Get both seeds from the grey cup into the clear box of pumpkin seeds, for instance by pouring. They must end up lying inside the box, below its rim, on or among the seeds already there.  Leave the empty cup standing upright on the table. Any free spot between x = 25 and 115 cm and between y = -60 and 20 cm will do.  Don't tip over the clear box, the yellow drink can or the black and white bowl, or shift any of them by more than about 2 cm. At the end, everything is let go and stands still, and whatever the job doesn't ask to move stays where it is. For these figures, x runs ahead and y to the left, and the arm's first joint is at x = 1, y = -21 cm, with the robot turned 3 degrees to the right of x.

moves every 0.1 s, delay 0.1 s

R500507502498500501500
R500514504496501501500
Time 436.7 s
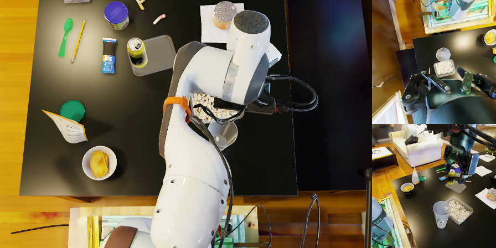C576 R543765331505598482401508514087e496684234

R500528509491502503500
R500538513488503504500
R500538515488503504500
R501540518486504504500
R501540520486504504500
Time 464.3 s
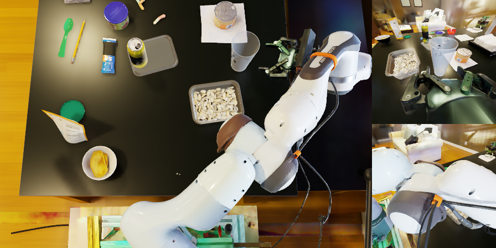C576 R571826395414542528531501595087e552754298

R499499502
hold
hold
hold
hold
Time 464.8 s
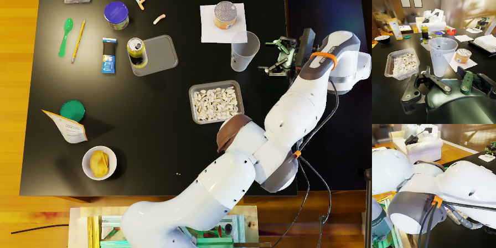C576 R571826395414542528532501595087e552755298

hold
hold
hold
hold
hold
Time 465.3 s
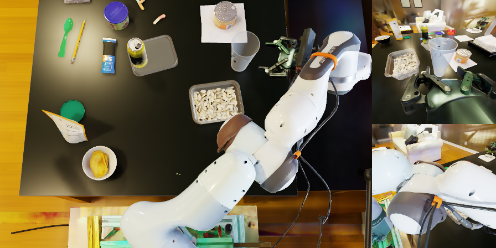C576 R571826395414542528532501595087e552755298

hold
hold
hold
hold
hold
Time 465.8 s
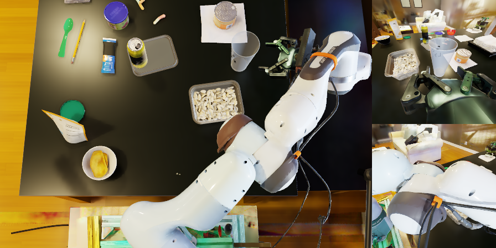C576 R571826395414542528532501595087e552755298

done
